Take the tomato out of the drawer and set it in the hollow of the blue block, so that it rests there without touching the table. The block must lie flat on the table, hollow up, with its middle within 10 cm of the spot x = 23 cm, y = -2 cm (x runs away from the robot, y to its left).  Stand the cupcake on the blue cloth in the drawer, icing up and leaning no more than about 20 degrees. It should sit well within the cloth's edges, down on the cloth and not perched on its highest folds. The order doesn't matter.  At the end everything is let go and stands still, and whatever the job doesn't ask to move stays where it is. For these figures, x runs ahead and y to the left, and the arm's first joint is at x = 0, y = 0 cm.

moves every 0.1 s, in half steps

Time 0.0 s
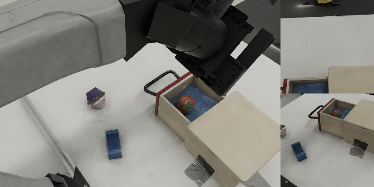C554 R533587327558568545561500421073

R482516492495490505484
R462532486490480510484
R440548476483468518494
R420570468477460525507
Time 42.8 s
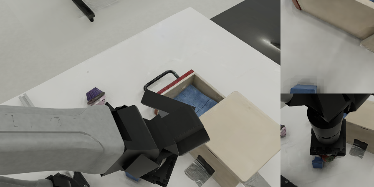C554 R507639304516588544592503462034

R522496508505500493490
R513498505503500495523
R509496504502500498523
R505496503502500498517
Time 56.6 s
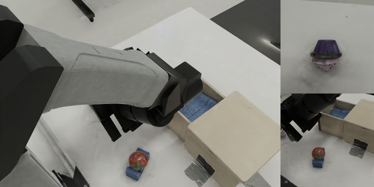C554 R490633333449567554572499569074

R492488510504496509500
R495490507504498507500
R497494505
R496498501
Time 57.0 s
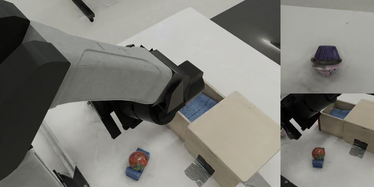C554 R489632334446564554571500571074

hold
hold
hold
hold
R486502519508498507500
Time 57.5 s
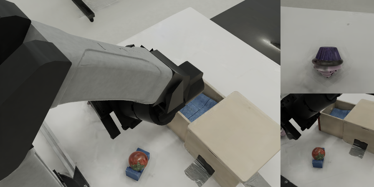C554 R488632334445564555571500571074

R469504537515496515500
R450510555523494524500
R445516567528494527500
R460516551523498520500
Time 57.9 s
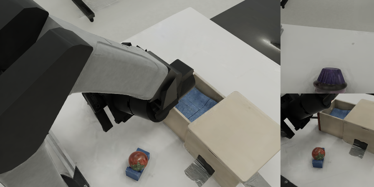C554 R481633341436552556567502574074

R464522544522500518500
R472524543521504514500
R469528539519502514500
R478524531515502511500
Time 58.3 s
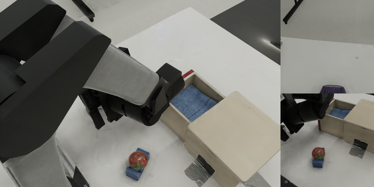C554 R476637346432542560567503574074

R486518530516504507500
R489514527513504505500
R486516521511502506500
R485516517509502504500
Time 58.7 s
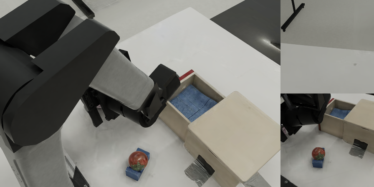C554 R474639349431537562567501574074

R488514513507502505500
R488512511507502505500
R490512512507502505500
R486514509507502505500
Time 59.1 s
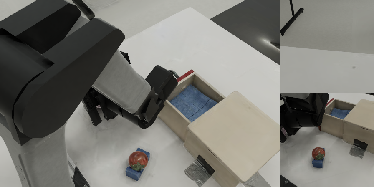C554 R473640351430533564568501574074

R487512505
R491508504
R497504503
R496504499
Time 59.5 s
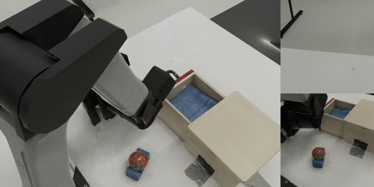C554 R472641352430532565568500573074

R493504497
R493506495
R493504495
R495502497
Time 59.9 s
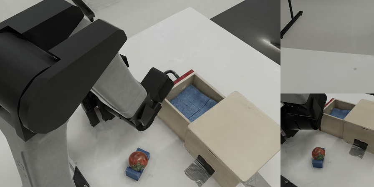C554 R472642352430531565568500573074

R498500500500500500466
R500500500500500500466
R500500500500500500480
R500500498500500500491
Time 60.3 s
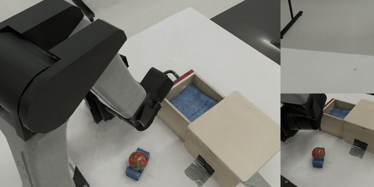C554 R471642352431531565568500573050

R500500498500500500491
R500500498500500500491
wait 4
R502490500492500491490
R502480500484500483490
R502478500474500473490
R511478504467500462490
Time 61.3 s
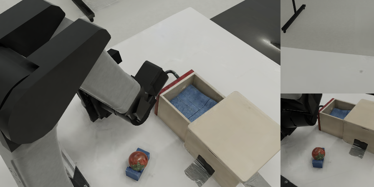C554 R469639352431538561566500575050

R519490502462504457490
R521502493454508455490
R521508485452510455490
R523506483451510453490
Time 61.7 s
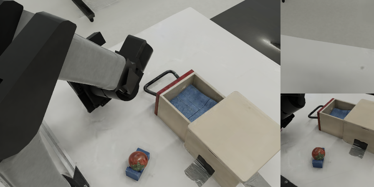C554 R469639353439560551564500577050

R527502484453510451490
R528498486453510451490
R530496486455510450490
R531496483455512450490
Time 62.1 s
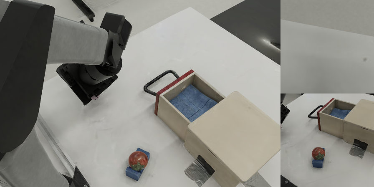C554 R469639353454580539564499577050

R532502479452512449490
R531506473450512449490
R531512473453512453490
R531512473458512458490
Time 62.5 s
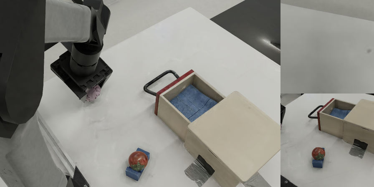C554 R470640353472593523564501577050

R530514477468510466490
R526512480476508472490
R524506487483506479490
R521500493488506484490
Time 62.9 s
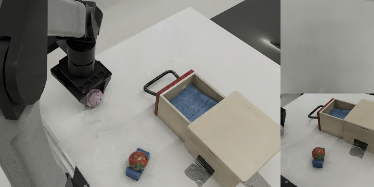C554 R471643351481597514566502575050

R519498494491506486490
R519498494491504488490
R517498494492504490490
R515498495492504490490
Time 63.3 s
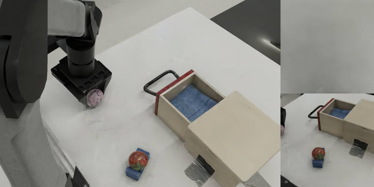C554 R472643351482598513567502575050

R515498495492502490490
R513498495494502491525
R509498494497502495525
R505498495498500498519
